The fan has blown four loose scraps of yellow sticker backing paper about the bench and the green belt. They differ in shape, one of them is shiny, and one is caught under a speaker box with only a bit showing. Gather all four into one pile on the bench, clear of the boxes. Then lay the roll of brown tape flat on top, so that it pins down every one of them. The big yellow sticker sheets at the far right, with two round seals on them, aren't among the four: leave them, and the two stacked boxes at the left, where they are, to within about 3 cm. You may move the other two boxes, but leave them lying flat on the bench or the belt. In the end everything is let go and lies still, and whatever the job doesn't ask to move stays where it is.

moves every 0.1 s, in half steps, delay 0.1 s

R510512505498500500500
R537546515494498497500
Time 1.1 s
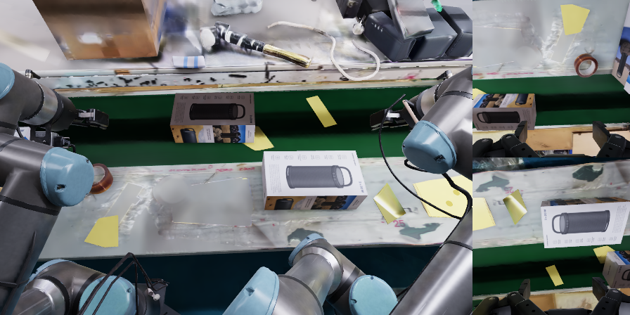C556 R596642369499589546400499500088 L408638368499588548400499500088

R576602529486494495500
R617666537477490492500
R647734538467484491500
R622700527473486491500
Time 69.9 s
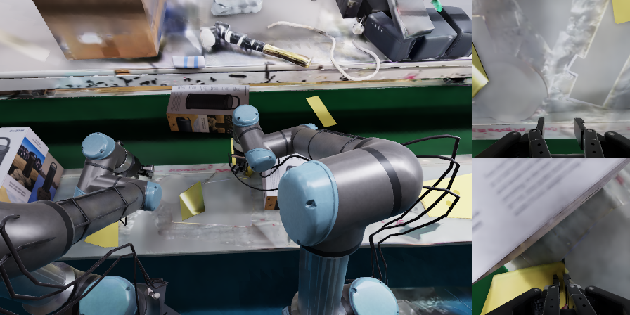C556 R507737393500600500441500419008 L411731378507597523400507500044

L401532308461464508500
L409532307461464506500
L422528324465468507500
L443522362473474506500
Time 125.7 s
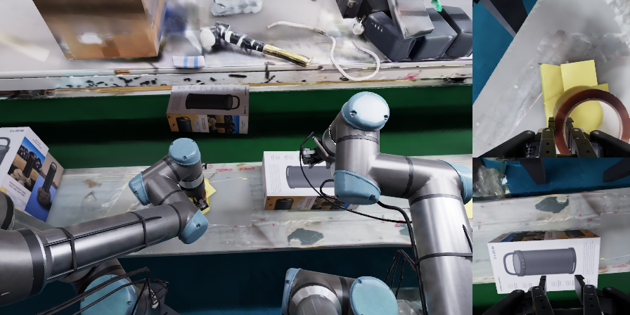C556 R558672360500597526400500500044 L466730356499600500443500582017

L500498500500500500525
L500496500500500500525
L500492500500500500516
L498486500
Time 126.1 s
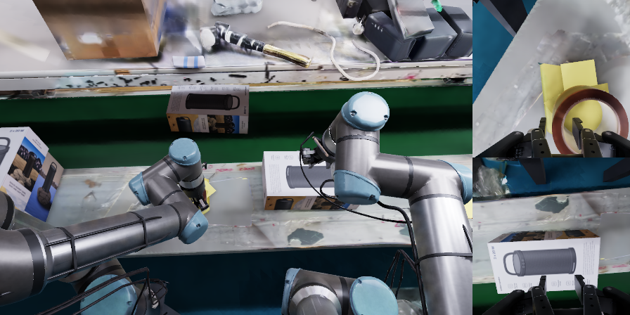C556 R558672360500597526400500500044 L466730356499600500443500583041

L500442502
L500400502
L478374496
L457362488
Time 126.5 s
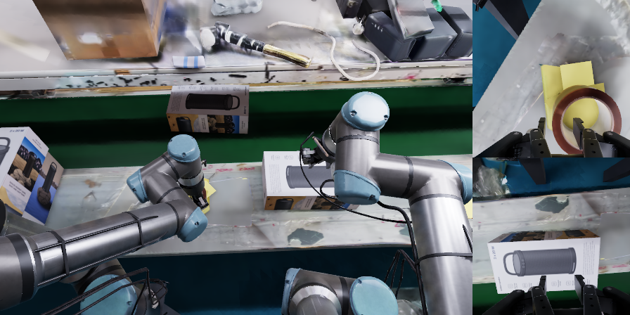C556 R558672360500597526400500500044 L466722356499600500443500582042

L435360482
L422362477
L414364474500500500540
L410366474500500500540
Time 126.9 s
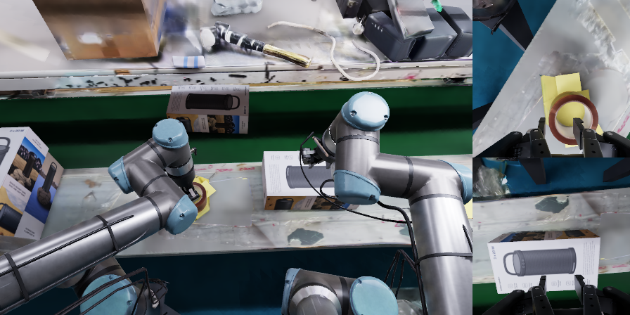C556 R558672360500597526400500500044 L460707354499600500443500582042

L432398480500500500540
L451432485500500500540
L473462491500500500532
L486482495500500500519
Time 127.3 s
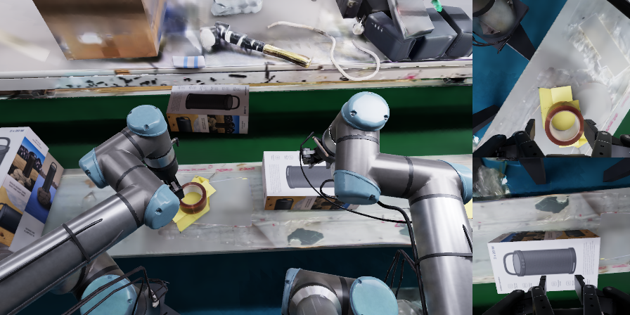C556 R558672360500597526400500500044 L451694352499600500443500582082

L500500500500500500506
L500500500500500500506
hold
hold
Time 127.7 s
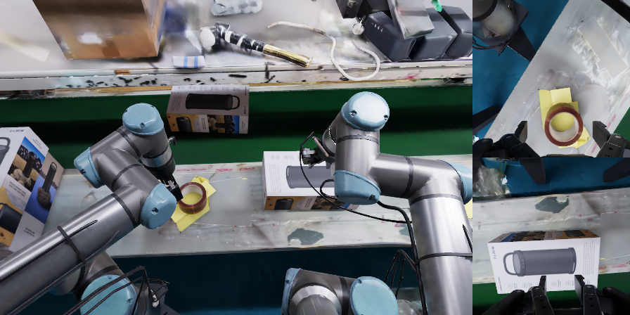C556 R558672360500597526400500500044 L450693351500600500443500582088

hold
hold
hold
hold
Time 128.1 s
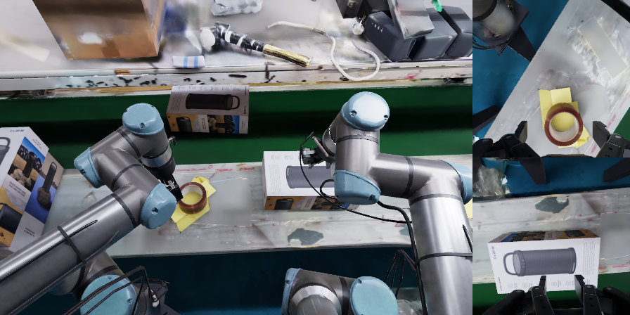C556 R558672360500597526400500500044 L450693351500600500443500582088

hold
hold
hold
hold
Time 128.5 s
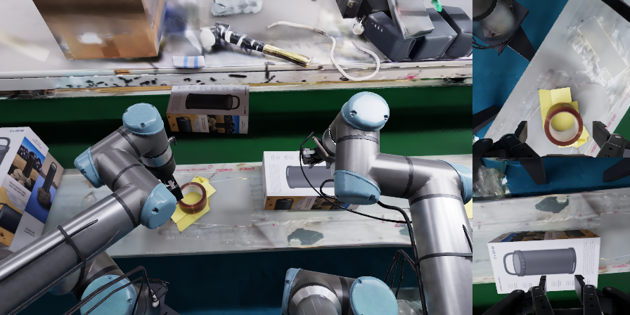C556 R558672360500597526400500500044 L450693351500600500443500582088

hold
hold
hold
hold
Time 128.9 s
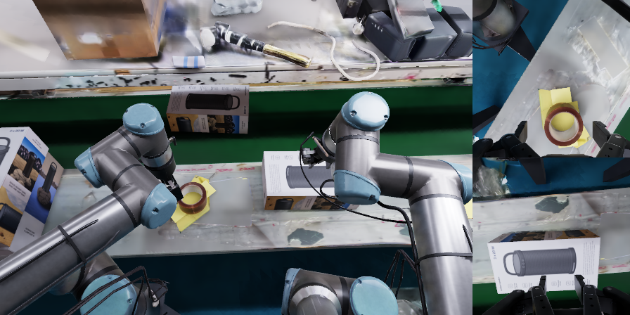C556 R558672360500597526400500500044 L450694351500600500443500582088

done
